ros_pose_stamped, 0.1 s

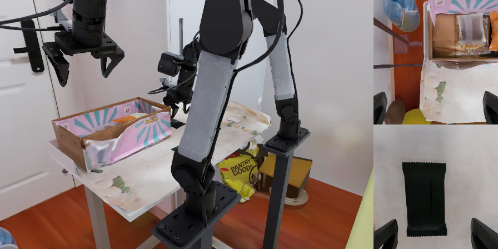R 361 -76 49, 32 -3 -95, -6 -100 1, 74. L 274 306 271, 43 0 -90, 0 -100 0, 98. Camera -276 573 401, 62 -68 -40, -74 -67 -1
right_pose: {position: {x: 0.3609, y: -0.0760, z: 0.0486}, orientation: {x: 0.986, y: -0.027, z: 0.162, w: 0.010}}
right_gripper: {position: 0.0744}
left_pose: {position: {x: 0.2738, y: 0.3057, z: 0.2711}, orientation: {x: 0.975, y: 0.000, z: 0.223, w: 0.002}}
left_gripper: {position: 0.0980}

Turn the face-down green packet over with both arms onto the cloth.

right_pose: {position: {x: 0.3586, y: -0.0732, z: 0.0459}, orientation: {x: 0.986, y: -0.024, z: 0.162, w: 0.001}}
right_gripper: {position: 0.0742}
left_pose: {position: {x: 0.2736, y: 0.3057, z: 0.2710}, orientation: {x: 0.975, y: 0.000, z: 0.223, w: 0.001}}
left_gripper: {position: 0.0982}
